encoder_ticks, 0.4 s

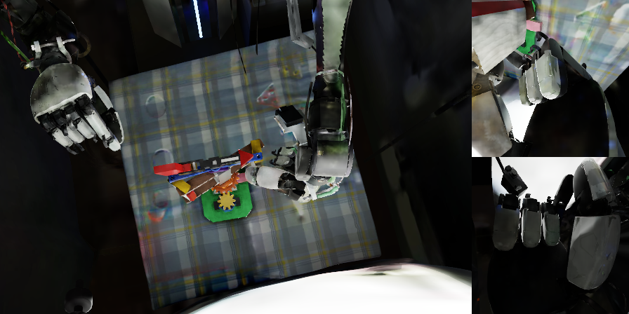R joints -41 -31 31 27 78 -74, 437 -197 289, 53 79 -31, -62 10 -78, 4, tips 40 89 68, 40 58 74, 22 77 8, 37 76 -6, 51 75 -20. L joints 2 -109 138 -1 85 -13, 519 15 130, 13 -88 -46, 6 47 -88, 5, tips 44 -83 64, 42 -50 66, 27 -70 9, 41 -69 -5, 55 -66 -17. Camera 666 -52 1104, -19 5 -98, 23 97 0
1585,1693,2398,2350,2933,1210,4,40,89,68,40,58,74,22,77,8,37,76,-6,51,75,-20,2069,808,3616,2037,3019,1901,5,44,-83,64,42,-50,66,27,-70,9,41,-69,-5,55,-66,-17

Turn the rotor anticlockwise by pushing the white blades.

1585,1693,2398,2350,2933,1210,2,40,89,68,40,58,74,22,77,8,37,76,-6,51,75,-20,2072,893,3469,2035,3014,1820,2,44,-83,64,42,-50,66,27,-70,9,41,-69,-5,55,-66,-17
